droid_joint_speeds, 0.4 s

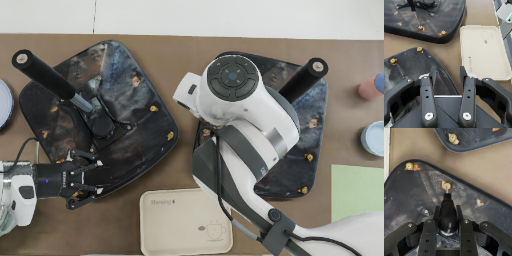R joints -1 27 43 -80 -18 100 -63, 569 -41 219, 0 0 -100, 96 28 0, 26. L joints -31 -26 21 -143 -44 120 101, 422 224 231, 5 -73 -68, -100 -7 0, 45. Camera 450 15 874, 15 -1 -99, 1 -100 1

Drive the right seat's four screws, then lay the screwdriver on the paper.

[-0.15, -0.17, 0.06, -0.07, 0.12, -0.06, -0.09, 1.00, 0.00, 0.00, 0.00, 0.00, 0.00, 0.00, 0.00, 0.49]
